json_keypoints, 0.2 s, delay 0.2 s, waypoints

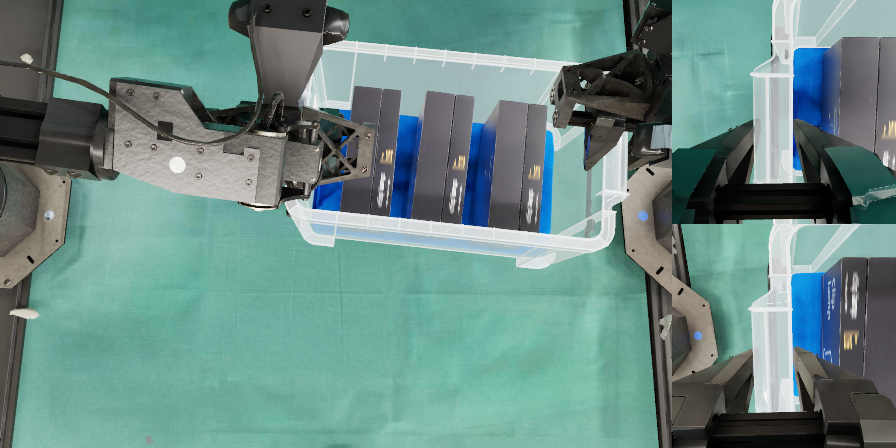R 17 -260 227, -42 3 -91, 11 99 -2, 24. L 43 46 225, 42 -3 -91, -8 -100 -1, 24. Camera -157 -7 795, 19 2 -98, 2 -100 -2
{"right": {"points": [67.7, -263.8, 336.0, 14.7, -281.9, 227.6, 19.5, -238.0, 226.9]}, "left": {"points": [-7.8, 49.4, 333.6, 41.3, 24.4, 224.7, 45.0, 68.2, 225.2]}}

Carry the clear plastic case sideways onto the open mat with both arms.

{"right": {"points": [13.4, -263.7, 334.6, -38.3, -269.6, 226.0, -36.1, -249.7, 225.7]}, "left": {"points": [-60.8, 49.4, 334.6, -10.5, 37.3, 225.8, -9.1, 57.3, 226.1]}}
